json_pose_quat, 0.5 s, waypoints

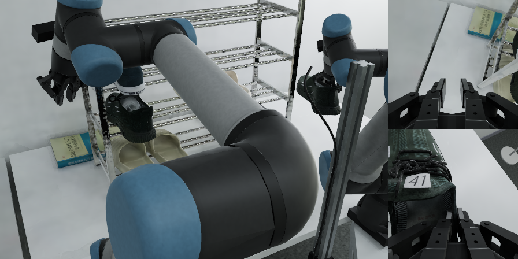R 340 -377 274, 30 -47 -83, -53 -81 26, 5. L 328 472 411, 49 15 -86, 32 -95 2, 20. Camera -544 555 787, 79 -37 -49, -42 -91 0
{"right": {"position": [0.340, -0.377, 0.274], "rotation": [0.195, 0.926, -0.243, 0.213], "gripper": 0.005}, "left": {"position": [0.328, 0.472, 0.411], "rotation": [0.034, -0.951, -0.158, -0.263], "gripper": 0.020}}

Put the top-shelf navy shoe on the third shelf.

{"right": {"gripper": 0.000}, "left": {"position": [0.313, 0.492, 0.402], "rotation": [0.049, -0.950, -0.176, -0.253], "gripper": 0.021}}
